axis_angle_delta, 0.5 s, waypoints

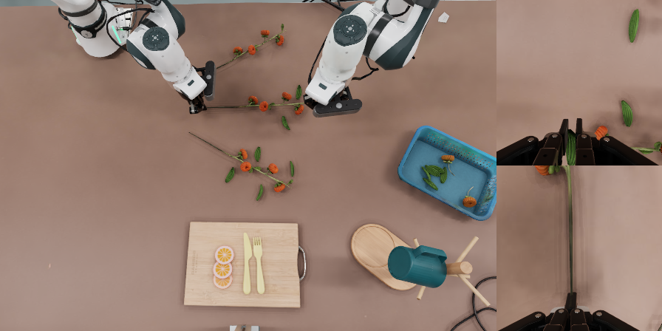R 275 -143 17, 1 20 -98, 100 -2 0, 1. L 347 241 126, -2 1 -100, 11 -99 -1, 13. Camera 862 41 1059, -34 -2 -94, 0 100 -2

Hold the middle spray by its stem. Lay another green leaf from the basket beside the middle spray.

right position: 0.0 0.0 0.0; gripper: 0.0
left position: -8.6 -13.7 -0.3; rotation: -0.06 -0.12 0.99 6.9; gripper: 0.0
